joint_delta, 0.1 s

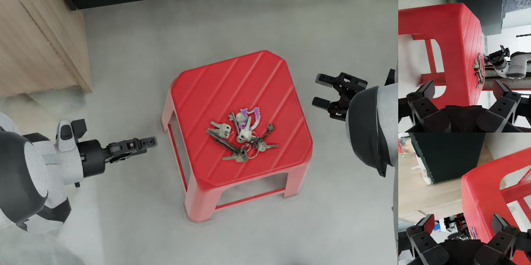R joints 0 72 -28 -109 112 78 -112, 515 -282 38, 51 83 -21, -30 -6 -95, 85. L joints 9 62 0 -114 -88 109 48, 454 105 22, 13 -94 -32, -8 -33 94, 85. Camera 209 31 1171, 22 -3 -98, -16 -99 0

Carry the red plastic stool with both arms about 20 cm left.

R466609497640447460436500 L530620476606482449457500
